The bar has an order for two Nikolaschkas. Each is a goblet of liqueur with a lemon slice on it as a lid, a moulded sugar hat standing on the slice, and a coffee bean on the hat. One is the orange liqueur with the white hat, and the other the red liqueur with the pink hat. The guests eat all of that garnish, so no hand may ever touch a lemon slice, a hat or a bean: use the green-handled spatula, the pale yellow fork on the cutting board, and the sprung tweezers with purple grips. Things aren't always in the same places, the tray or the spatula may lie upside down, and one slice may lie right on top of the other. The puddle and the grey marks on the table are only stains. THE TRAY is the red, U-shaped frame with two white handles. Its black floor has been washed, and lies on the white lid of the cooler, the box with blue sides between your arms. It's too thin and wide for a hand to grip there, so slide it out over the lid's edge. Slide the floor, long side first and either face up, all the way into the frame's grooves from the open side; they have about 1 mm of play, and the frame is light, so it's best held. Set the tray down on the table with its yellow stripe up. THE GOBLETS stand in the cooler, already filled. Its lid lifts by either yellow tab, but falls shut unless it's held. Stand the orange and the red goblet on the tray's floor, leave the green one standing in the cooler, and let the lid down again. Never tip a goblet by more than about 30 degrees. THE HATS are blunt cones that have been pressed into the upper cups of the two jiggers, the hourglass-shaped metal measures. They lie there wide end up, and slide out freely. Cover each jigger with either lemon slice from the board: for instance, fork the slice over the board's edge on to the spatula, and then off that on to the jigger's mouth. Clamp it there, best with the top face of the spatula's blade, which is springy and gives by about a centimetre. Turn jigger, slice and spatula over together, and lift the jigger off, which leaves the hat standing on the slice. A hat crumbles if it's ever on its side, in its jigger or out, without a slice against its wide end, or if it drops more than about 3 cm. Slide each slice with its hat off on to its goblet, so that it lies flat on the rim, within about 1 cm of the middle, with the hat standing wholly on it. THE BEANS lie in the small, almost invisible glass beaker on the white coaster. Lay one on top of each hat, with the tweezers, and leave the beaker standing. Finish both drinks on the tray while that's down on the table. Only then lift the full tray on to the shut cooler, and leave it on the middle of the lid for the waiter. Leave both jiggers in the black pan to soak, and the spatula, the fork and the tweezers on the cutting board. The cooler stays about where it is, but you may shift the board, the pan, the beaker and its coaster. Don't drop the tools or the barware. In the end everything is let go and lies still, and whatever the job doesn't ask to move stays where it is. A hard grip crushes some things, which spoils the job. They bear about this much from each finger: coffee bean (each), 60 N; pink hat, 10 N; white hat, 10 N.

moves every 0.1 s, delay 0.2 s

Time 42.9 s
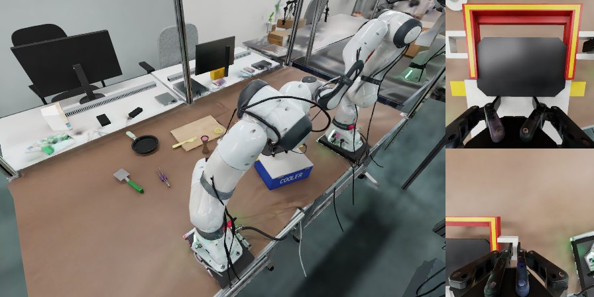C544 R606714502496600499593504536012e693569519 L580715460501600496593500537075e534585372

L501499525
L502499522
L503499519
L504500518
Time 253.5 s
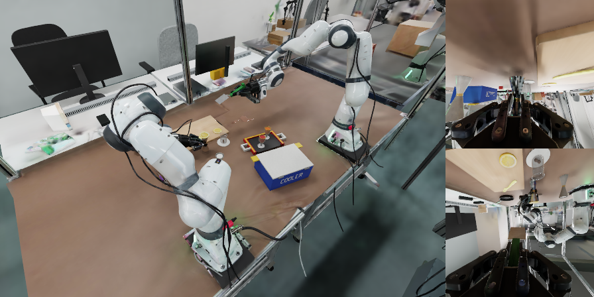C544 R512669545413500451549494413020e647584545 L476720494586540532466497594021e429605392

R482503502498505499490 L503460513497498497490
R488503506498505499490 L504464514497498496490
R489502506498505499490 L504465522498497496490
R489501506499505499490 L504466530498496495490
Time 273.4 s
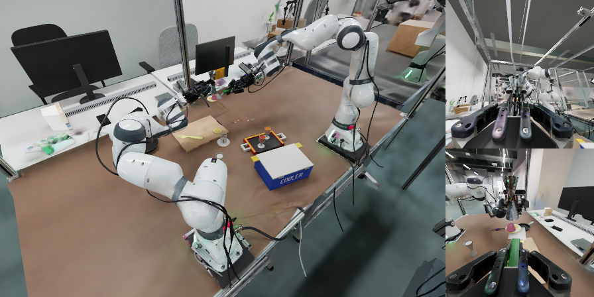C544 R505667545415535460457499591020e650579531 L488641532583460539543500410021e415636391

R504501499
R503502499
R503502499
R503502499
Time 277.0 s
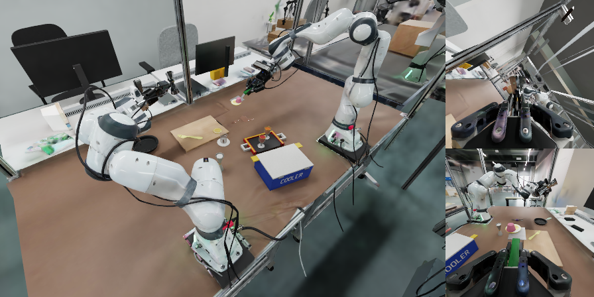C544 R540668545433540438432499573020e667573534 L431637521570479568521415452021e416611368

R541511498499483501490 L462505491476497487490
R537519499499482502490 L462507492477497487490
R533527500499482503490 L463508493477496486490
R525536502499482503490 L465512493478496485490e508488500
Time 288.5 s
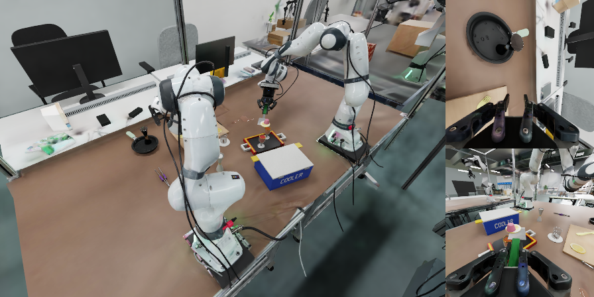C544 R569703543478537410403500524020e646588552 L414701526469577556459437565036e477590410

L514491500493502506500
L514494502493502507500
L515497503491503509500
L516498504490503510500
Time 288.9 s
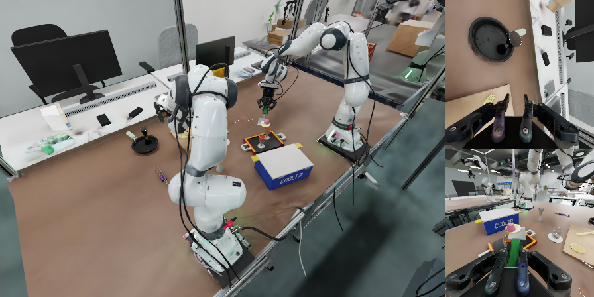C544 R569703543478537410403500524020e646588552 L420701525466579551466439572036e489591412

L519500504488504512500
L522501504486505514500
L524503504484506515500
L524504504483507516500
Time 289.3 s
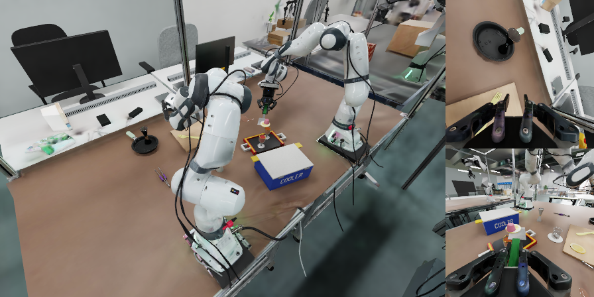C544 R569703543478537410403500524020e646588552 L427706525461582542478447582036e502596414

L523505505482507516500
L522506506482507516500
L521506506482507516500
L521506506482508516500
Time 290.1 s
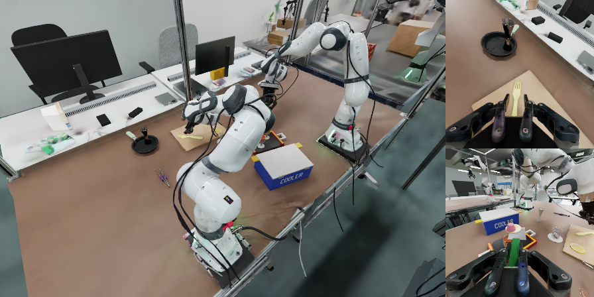C544 R569703543478537410403500524020e646588552 L443724519445582515505486599036e525613417

L508490511495502508500
L506488510497501507500
L506486511498500506500
L507485511499500505500
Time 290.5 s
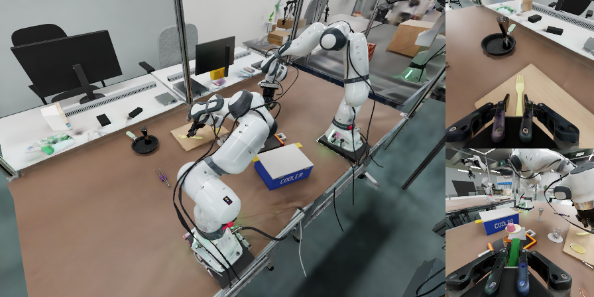C544 R569703543478537410403500524020e646588552 L446729519440580510511496599036e529620418

L509485511500500504500
L509485511500500504500
L510486510500500504500
L510485511500500503500
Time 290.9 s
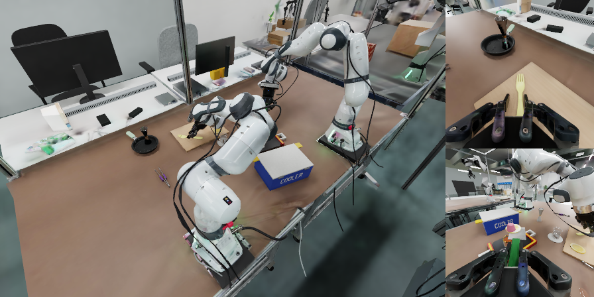C544 R569703543478537410403500524020e646588552 L446731518438578508512500599036e530623419

L509483511501499503500
L508480512502499503500
L507479512503499502500
L507478511503499502500
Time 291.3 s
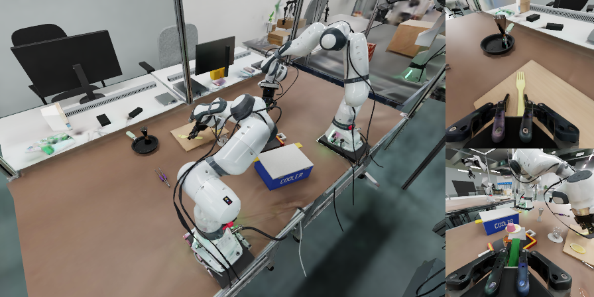C544 R569703543478537410403500524020e646588552 L446733518437578507513502599036e530624419

L507478511503499502500
L507478511503499502500
L507478511503499502500
L507478511503499502500
L506480509502499502500
L504485505
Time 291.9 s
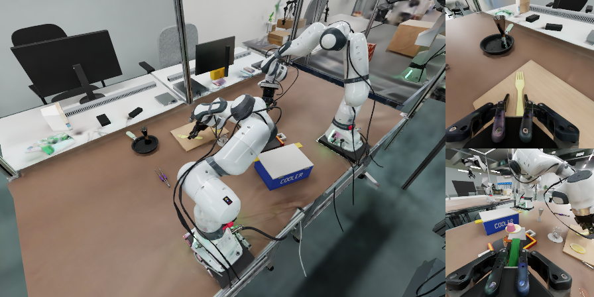C544 R569703543478537410403500524020e646588552 L447731520437577508513501599036e531624419

L502492502
L499497500
L498498500
L498498500
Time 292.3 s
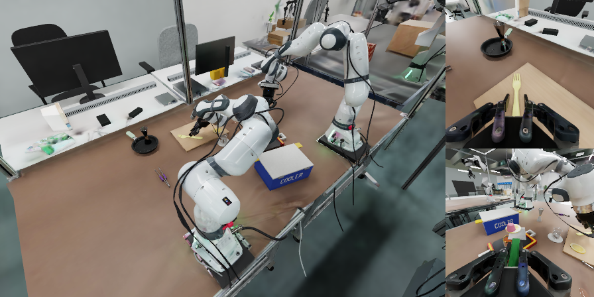C544 R569703543478537410403500524020e646588552 L449728521436577508513500599036e532624418

L498498500
L498498500
L498498500
L498498500
L499498500
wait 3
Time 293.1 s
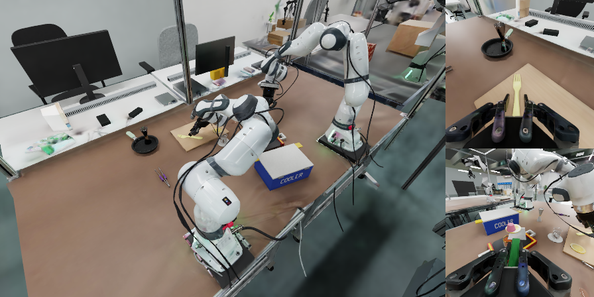C544 R569703543478537410403500524020e646588552 L448727521436576508512500599036e532624418

hold
L500506500
L500510500
L499514500
L500516500
L500514501
L500514503
L500513504
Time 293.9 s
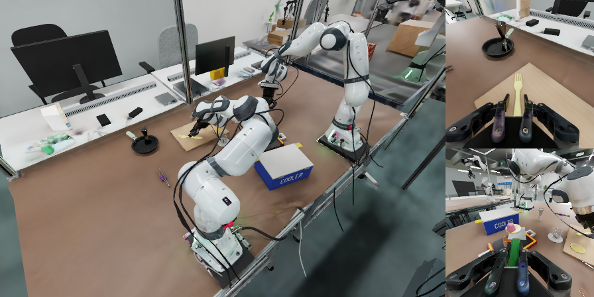C544 R569703543478537410403500524020e646588552 L448730520435576507512501599036e532625418

L500514504
L500515505
L499513505
L499511506
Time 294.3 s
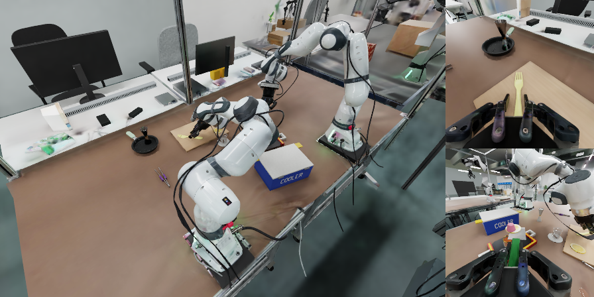C544 R569703543478537410403500524020e646588552 L448732519435575506512502599036e533627419

L499508506
L500507506502501498500
L500507505502501498500
L500507505502501498500
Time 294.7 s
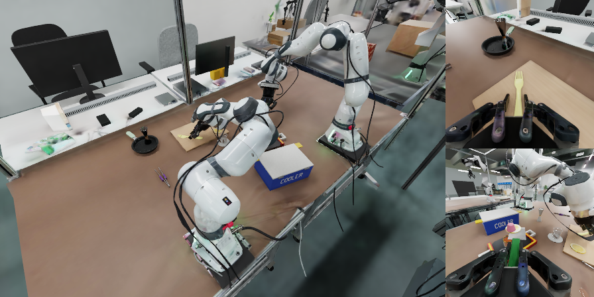C544 R569703543478537410403500524020e646588552 L448733520435575506512502599036e532628419

L500507505502501498500
L500507505502501498500
L500507505502501498500
L500506505
L500505504
L500503502
L501501502
L502501501
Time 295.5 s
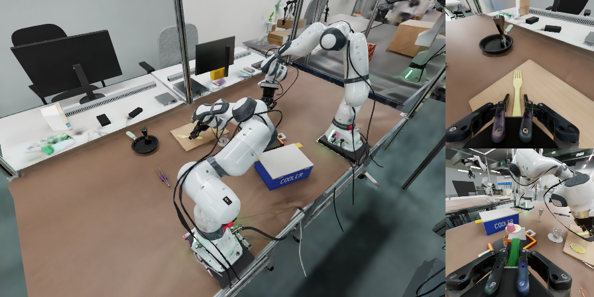C544 R569703543478537410403500524020e646588552 L448734520435576508512501599036e532628420

L502501501
L501501501
hold
hold
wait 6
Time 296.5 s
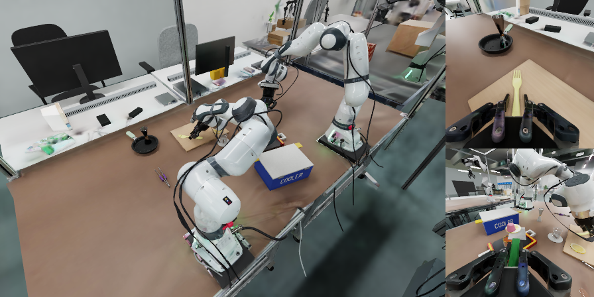C544 R569703543478537410403500524020e646588552 L448734521436576508512500599036e532628420

hold
hold
hold
L501500500500500500464
L501500500500500500464
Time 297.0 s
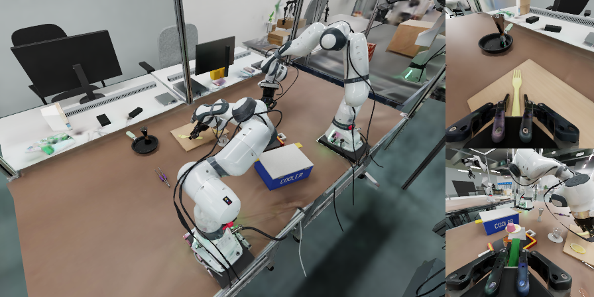C544 R569703543478537410403500524020e646588552 L448735521436576508512500599036e532628420

L501500500500500500465
L500500499499500500480
L500500498499500500485
L500500498499500500485
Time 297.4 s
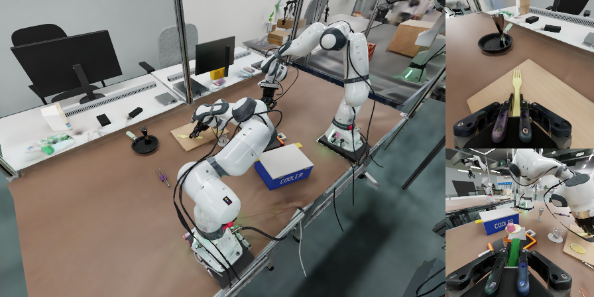C544 R569703543478537410403500524020e646588552 L448734521436576509512499599015e532628420

L500500498499500500485
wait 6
L500487498
L500474498
L507461498500500499490
L515451497501500498490
L520455495502500497490
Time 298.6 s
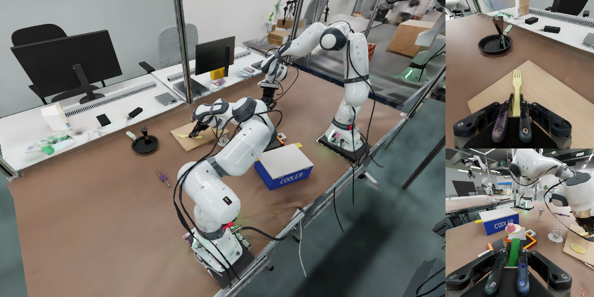C544 R569703543478537410403500524020e646588552 L447731522435575509513500599015e532627419

L528457491502500495490
L532461487503500494490
L536462485503500494490
L527471484502499495490
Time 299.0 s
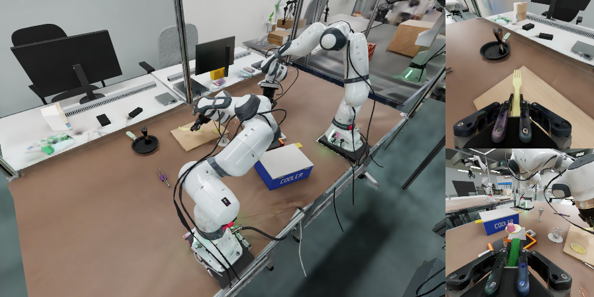C544 R569703543478537410403500524020e646588552 L453719524436576512514496599015e534621415

L529471484503499495490
L529470485504499494490
L533465486505499494490
Re504500505 L527472486504498494490
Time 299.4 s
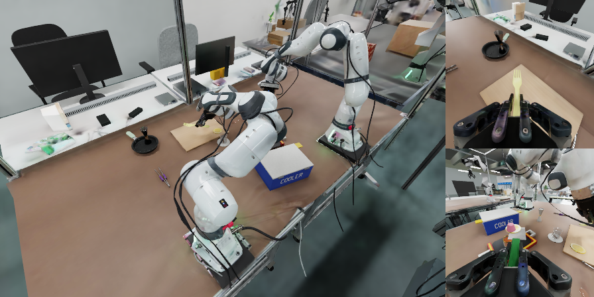C544 R569703543478537410403500524020e646588552 L462711524439578516516493598015e537615409

Re504500505 L530473485504498494490
L533473485505497493490
R501501502 L537470486505497493490
R501501503 L529476486504497494490
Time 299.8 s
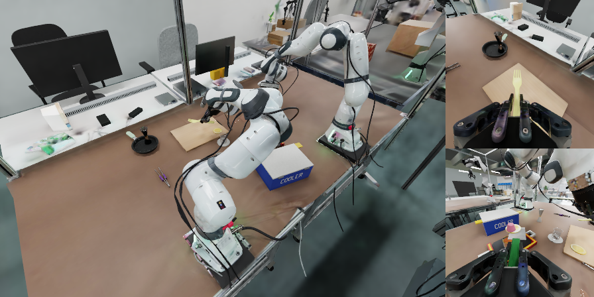C544 R569703542478537410403500524020e646588553 L470703524442579520517488598015e539609403

R500505499 L533479486504497493490
R500507494 L536481486505497493490
R499510490 L541481487506498492490
R500510490 L533485487504498493490
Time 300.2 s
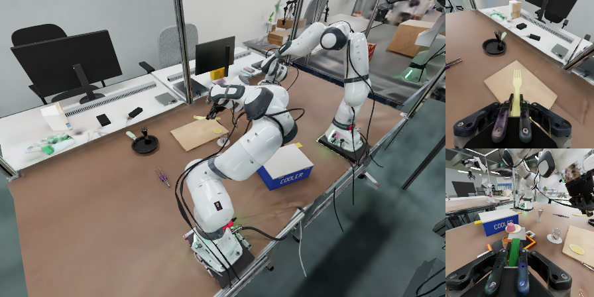C544 R568702543477536410403499525020e647588554 L480697523445580523517484597015e541605398

R500511489 L535488487504498493490
R500512488 L538491487505497493490
R499513486 L544491488505497492490
R500511488 L534493488504497493490e496482481
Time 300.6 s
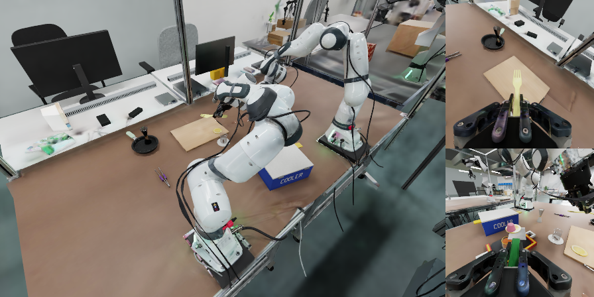C544 R568704540478537410403499523020e646588554 L491693523448581527517479596015e543603393

R499511489e500501502 L536494488504497493490
R499511490e501501503 L537496488504497493490
R499511490 L543496488505498492490
R501508493 L535497489504498493490
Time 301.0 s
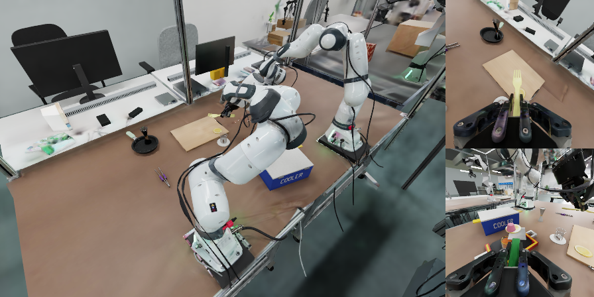C544 R567707538479537410403500523020e645589554 L502692522451582531516474595015e545602389

R502508494 L537497490504498493490
R501508494 L540498491504498492490
R501509493 L545497492505498491490
R501508494 L537497493504498492490
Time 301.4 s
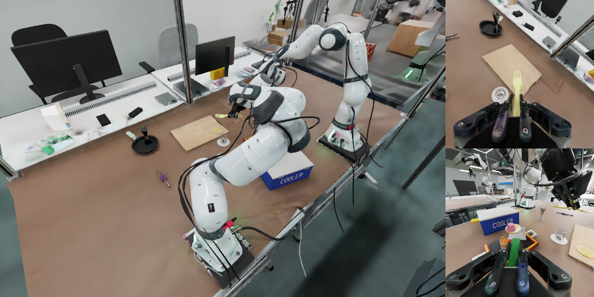C544 R567708536479537410403500523020e645590554 L513692521454582533516471594015e546602385

R501507495 L540496495505499492490
R501505496 L543496497505499492490
R501504496 L549496498506499492490
R501504496 L539496498505499493490
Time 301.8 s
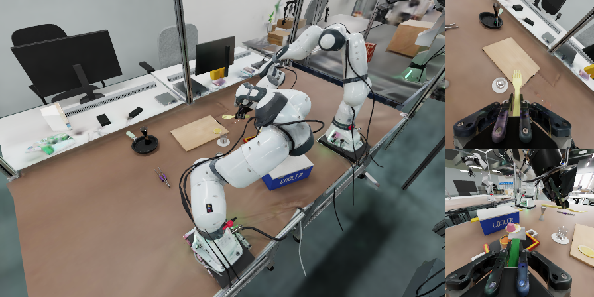C544 R567709536480538410403501522020e644590555 L524693519458583536515467593015e548602382

R501504497e505499504 L540495498505499493490
R501504497e505499505 L541495499506498493490
R501503497 L547495500507498492490
R503504497 L537496500506498493490
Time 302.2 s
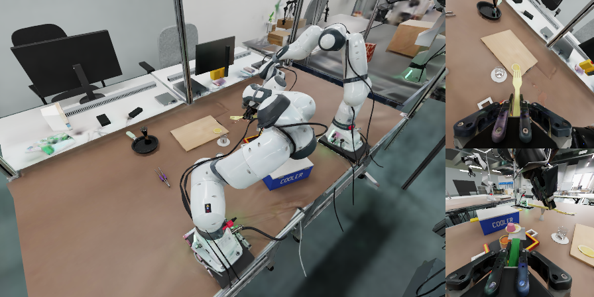C544 R566709536479537410403500523020e645590555 L536693519462584539514464592015e549602379

R504504497 L539496501506498494490
R504505496 L540496501506498494490
R504505496 L546496502507499494490
R504505496 L536496503506499495490
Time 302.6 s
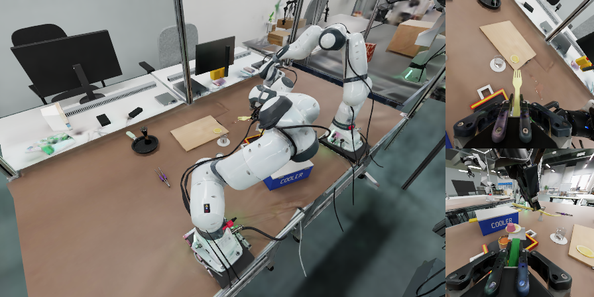C544 R566709536478537410403500523020e645590556 L548692518467585542512460591015e550602377

R504505497 L537497503506498495490
R504505497 L539497504507498495490
R504504497 L545497505508498495490
R503503498 L536497505507498496490
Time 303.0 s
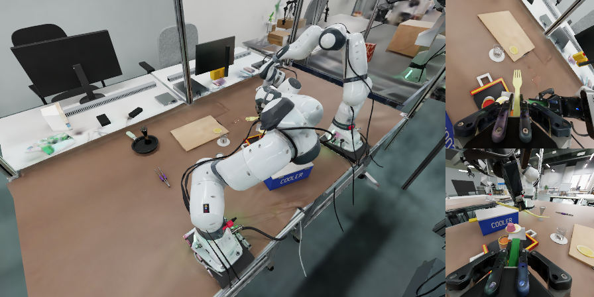C544 R566709535478537410403500524020e645590556 L560692517472585545511457589015e552603376

R502502498e505499505 L536497504507498496490
R502502498e506499506 L535497505507498496490
R503502498 L535497505506498495490
R505503499 L533497505506498496490
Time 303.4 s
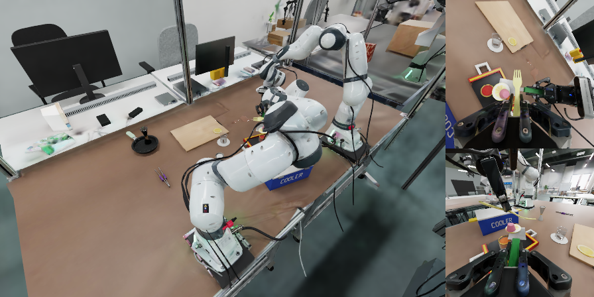C544 R566709535477537410403500524020e646590556 L571692517475584548510453588015e553606375

R506504499 L526496505505498496490
R506504498 L519501505505497497490
R504503498 L514504504504497497490
R503502498 L510507504504497498490
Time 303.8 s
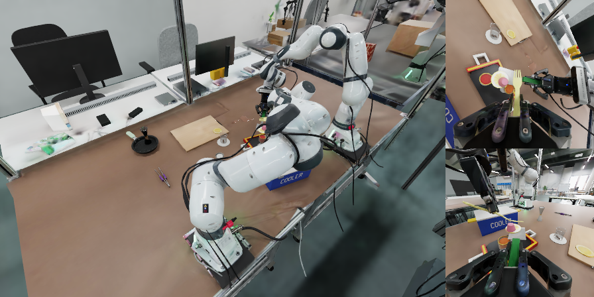C544 R566710535477537410403500525020e647590557 L579693517478584550509451586015e555608374

R502501499 L509507505504497498490
L508506506504498498490
L508505506504498498490
L508505506504498497490
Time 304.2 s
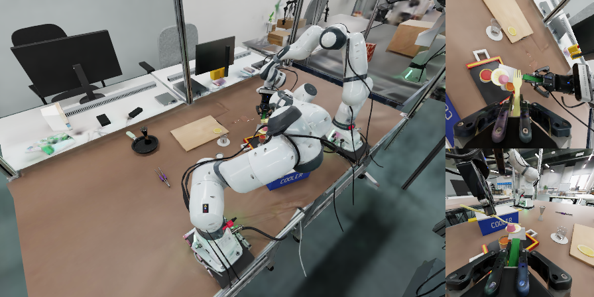C544 R566710535477537410403500524020e647590557 L581696516478583551509450586015e556610374

Re504500505 L507503506504497497490
Re504500505 L505501507503497497490
L504499507503497498490
L504497507503498498490
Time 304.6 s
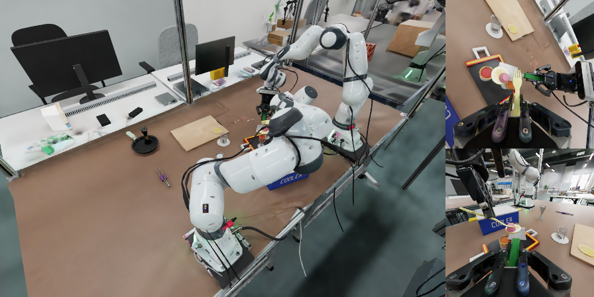C544 R567710535478538410403499524020e647590558 L582698516478583551509449586015e557611374

L504497507503498498490
L503497506503498498490
L503497506503498498490
L503497506503498498490
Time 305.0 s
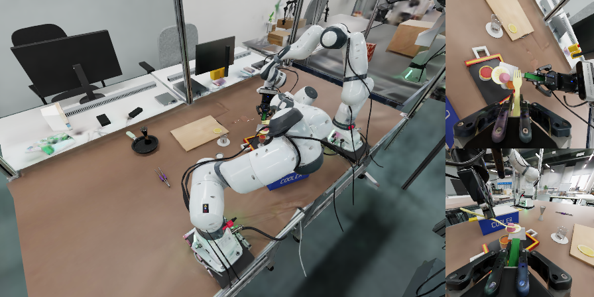C544 R567710535477537410403499524020e648590559 L582698516478583551509449586015e557611374

L503497506503498498490
L503497506503498498490
L502498506502498498490
L502499504
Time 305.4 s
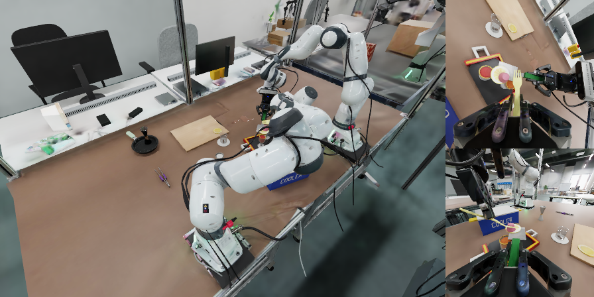C544 R567710535477537410403500524020e648590559 L583697517479583552508448585015e557611375

L501499503
L501499502
hold
hold
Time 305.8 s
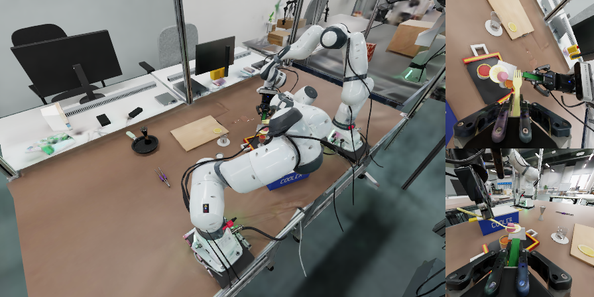C544 R567710535477537410403500524020e648590559 L583697517479583552506448585015e557612375

hold
hold
hold
hold
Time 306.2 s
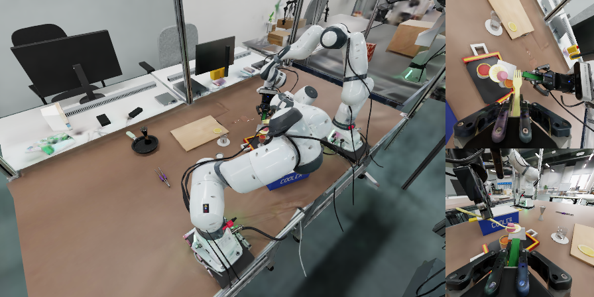C544 R567710535477537410403500524020e648590559 L583697518479583552506447585015e557612375

R500501499 L499506499499501502490
R500503498 L499512497498502503490
R500503498 L499517496497503504490
R500502498 L499517497496504504490
R499501498 L499513498496504504490
L499510499497504503490
L499507499497504503490
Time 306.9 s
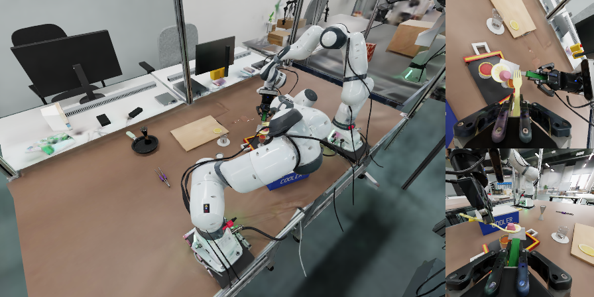C544 R567711535478537410403500524020e648590559 L584703516478583551507450586015e557613376

L498507499498504503490
L499505499498504503490
Re503501504 L499506499498504503490
Re504501505 L499507500499504502490
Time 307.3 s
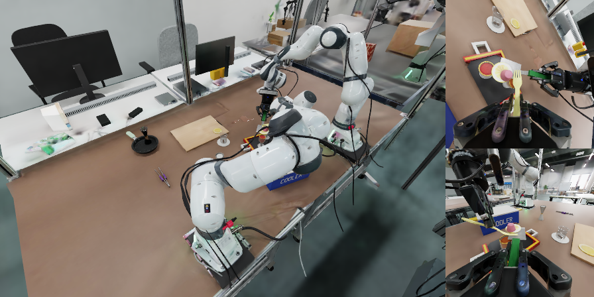C544 R567711535478537410403500524020e648590559 L584706516478584550508451587015e558615377

L499506500499503502490
R501498501 L499504500499503502490
R502497502 L499502500499503502490
R502496501 L499501499499503502490
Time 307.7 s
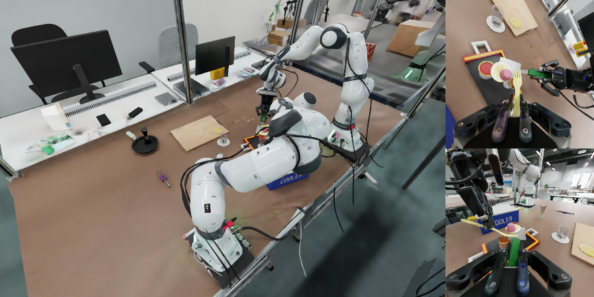C544 R566712534478539410403499524020e648591559 L583707516478584550509451587015e558615378

R502496501 L499501499499503502490
R502496501 L499501499499503502490
R502496501 L499501499499503502490
R502496501 L499501499499503501490
R502496500
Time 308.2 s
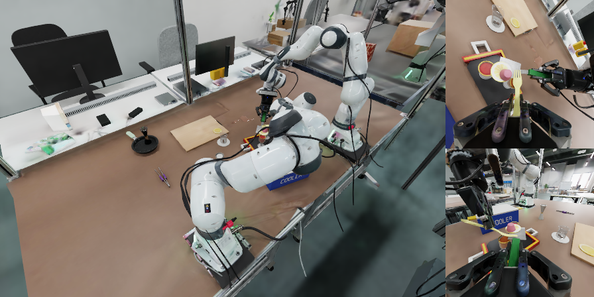C544 R566712534478539410403499524020e648591560 L584707516478584550510451587015e558615378

R501496500
R501497499 L499501499
R501497499 L499502498
R501497499 L499501498
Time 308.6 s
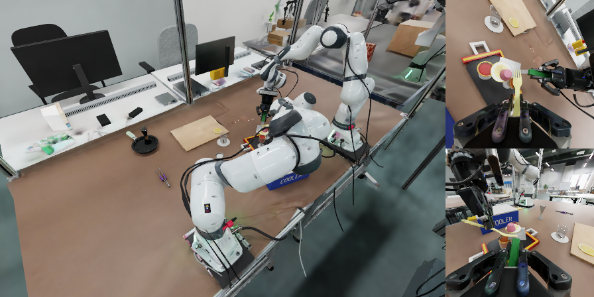C544 R567711535477538410403499525020e648591560 L584707517478584550511451587015e558615378

R501497499 L499501498
R501497499 L499501498
R501497499 L499501498
R501497499 L498501498
R501497499 L498501498
R501498499 L498501499
R500498499 L498501498
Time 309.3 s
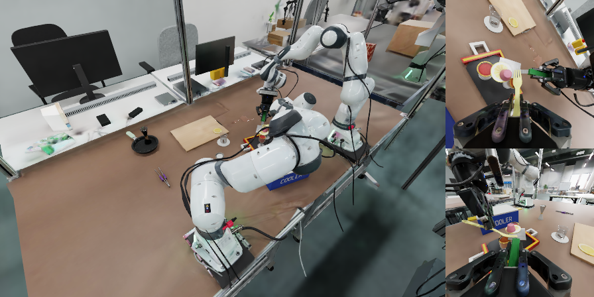C544 R567711535477538410403500524020e648591560 L584707517478584550512451587015e558616378

L498501498
L498501498
L498501498
L498501498
L497501494
L495501489
L494501484
L493501479
L493500474
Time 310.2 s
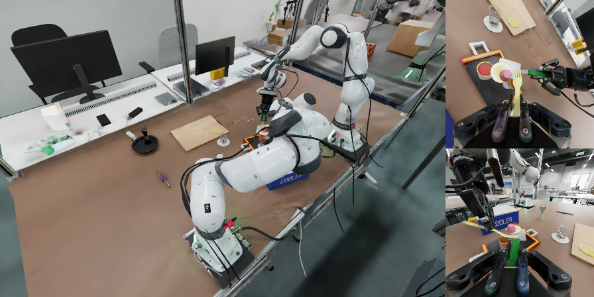C544 R567711534477537410403500524020e648591560 L583707517478583551513451586015e558615377

L492499471
L492499470
L492498472
R500500502 L493498475
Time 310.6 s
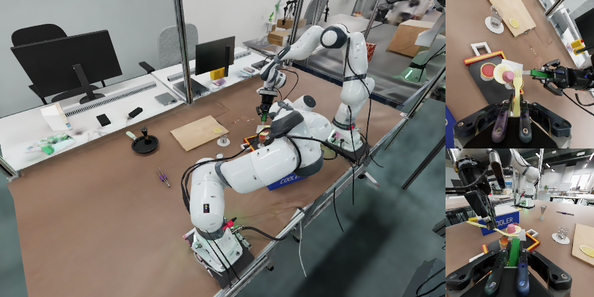C544 R567711534478537410403500524020e648591560 L582708513478583551513450586015e558614374

R500500502 L493497477
R499500502 L494496478
R500500502 L494495478
R499500502 L495495480
